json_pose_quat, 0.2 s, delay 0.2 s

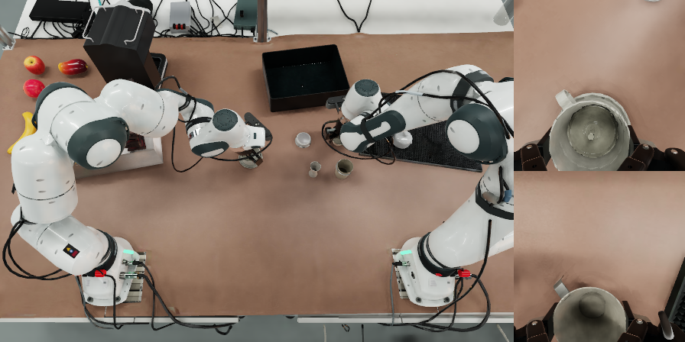R 451 -289 25, 7 2 -100, 18 -98 -1, 70. L 380 56 32, 17 -18 -97, -74 -68 0, 76. Camera -191 18 1187, 40 1 -92, 0 -100 -1
{"right": {"position": [0.451, -0.289, 0.025], "rotation": [0.006, -0.995, -0.091, -0.035], "gripper": 0.070}, "left": {"position": [0.380, 0.056, 0.032], "rotation": [0.051, 0.908, -0.399, 0.115], "gripper": 0.076}}

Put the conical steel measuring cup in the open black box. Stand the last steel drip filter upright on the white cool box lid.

{"right": {"position": [0.449, -0.290, 0.040], "rotation": [0.002, -0.995, -0.091, -0.034], "gripper": 0.030}, "left": {"position": [0.379, 0.059, 0.053], "rotation": [0.048, 0.908, -0.400, 0.113], "gripper": 0.036}}
